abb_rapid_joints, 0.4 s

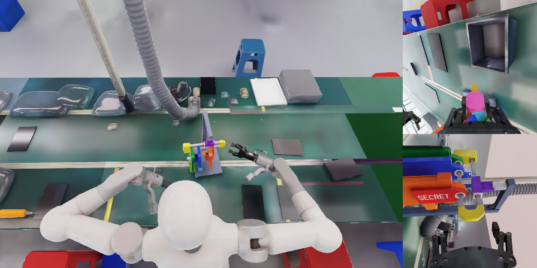R joints 25 79 -42 -93 -31 -49 -29, 447 -217 265, 44 89 6, -5 -4 100, 70. L joints -82 69 87 -126 9 -41 -42, 268 60 172, -5 -69 -72, 12 71 -69, 27. Camera -97 -16 1244, 55 -3 -84, -4 -100 2
T_ROB_R: MoveAbsJ [25.2,78.5,-41.7,-93.1,-31.4,-49.4,-28.8], vmax, fine, tool0;
T_ROB_R: g_MoveTo 69.7;
T_ROB_L: MoveAbsJ [-82.1,68.6,86.6,-126.3,9.4,-41.4,-41.6], vmax, fine, tool0;
T_ROB_L: g_MoveTo 27.4;

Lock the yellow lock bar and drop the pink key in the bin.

T_ROB_R: g_MoveTo 70.4;
T_ROB_L: MoveAbsJ [-83.6,45.6,89.4,-124.4,4.7,-38.7,-60.1], vmax, fine, tool0;
T_ROB_L: g_MoveTo 0.0;
